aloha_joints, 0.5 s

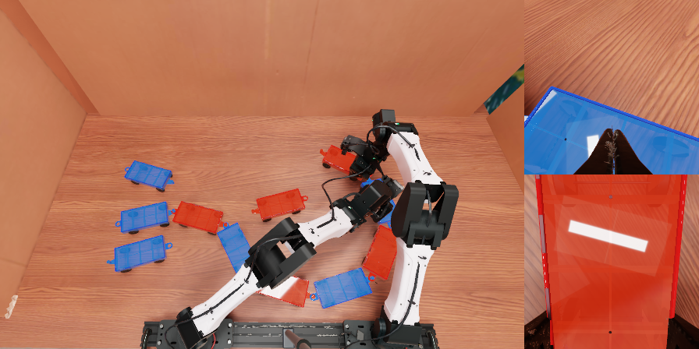R joints -3 137 120 -65 -12 -63, 503 -248 60, 14 20 -97, 86 -50 2, 71. L joints -56 147 112 2 0 1, 388 -317 59, 47 -70 -54, -83 -56 0, 0. Camera 17 54 890, 48 2 -88, 1 -100 -2
[-0.974, 2.568, 1.963, 0.029, -0.005, 0.014, 0.00, -0.047, 2.397, 2.099, -1.131, -0.206, -1.096, 0.73]

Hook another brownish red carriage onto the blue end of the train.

[-0.975, 2.581, 1.952, 0.016, -0.005, 0.012, 0.00, -0.048, 2.443, 2.104, -1.127, -0.205, -1.097, 0.60]
